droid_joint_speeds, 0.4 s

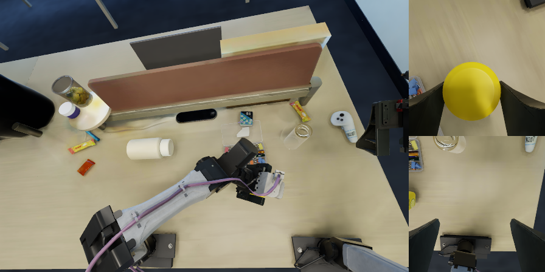R joints -11 85 110 -88 -7 -11, 273 -348 315, 46 3 -89, 4 -100 -2, 87. L joints -53 109 78 -24 42 43, 194 -107 111, -28 -74 -61, -94 35 1, 65. Camera 149 -11 715, 37 14 -92, -1 -99 -15

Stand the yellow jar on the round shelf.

[0.00, 0.00, 0.00, 0.00, 0.00, 0.00, 0.01, 0.48, -0.78, -0.57, -0.03, -0.18, -0.31, 0.44]
